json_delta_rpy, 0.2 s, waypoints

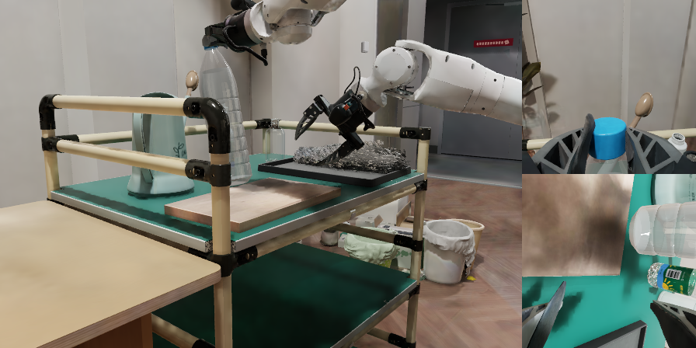R 609 7 118, 69 19 -69, 67 18 72, 82. L 805 119 352, 98 -9 -17, -9 -100 -1, 25. Camera 5 829 262, 66 -72 -19, -74 -67 0

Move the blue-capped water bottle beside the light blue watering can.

{"right": {"position": {"x": 0.2, "y": 0.0, "z": 0.3}, "rotation": {"roll": 0.0, "pitch": 0.0, "yaw": -0.1}, "grip": 0.96}, "left": {"position": {"x": -8.6, "y": -3.7, "z": -0.9}, "rotation": {"roll": -0.2, "pitch": 0.3, "yaw": -0.2}, "grip": 0.00}}
